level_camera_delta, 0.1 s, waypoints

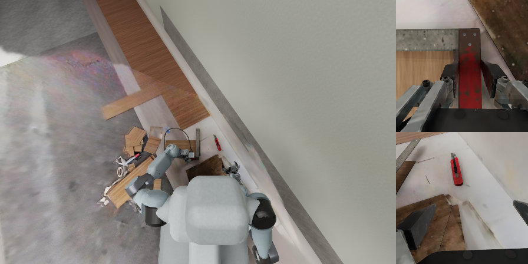R 257 1368 233, -12 59 80, 99 -1 15, 101. L -37 1436 277, 49 87 -1, -1 0 -100, 30. Camera 1481, 0 94 34, 100 0 0

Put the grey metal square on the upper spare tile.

L500470480501521499486
